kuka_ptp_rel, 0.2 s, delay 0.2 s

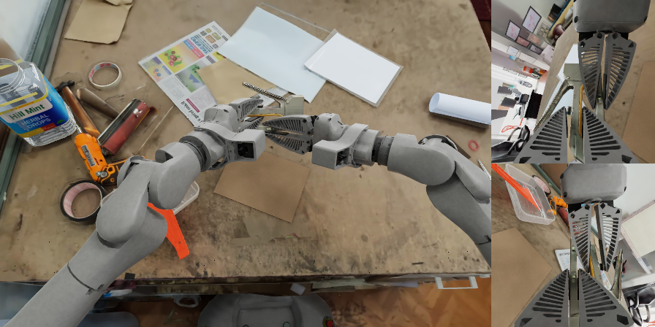R joints -36 -36 -26 -99 -19 11 43, 587 31 111, 46 78 -42, 67 1 75, 15. L joints 34 51 32 -121 17 22 -35, 618 59 141, 68 -53 -50, -63 -8 -77, 28. Camera 218 128 762, 40 -5 -92, -6 -100 3

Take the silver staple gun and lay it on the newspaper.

R: PTP_REL {A1 -0.02, A2 0.05, A3 0.05, A4 -0.02, A5 -0.06, A6 -0.04, A7 0.07}
R: GRIP(0.0)
L: PTP_REL {A1 -0.11, A2 0.03, A3 -0.19, A4 0.33, A5 -0.85, A6 -0.35, A7 -0.12}
L: GRIP(42.9)
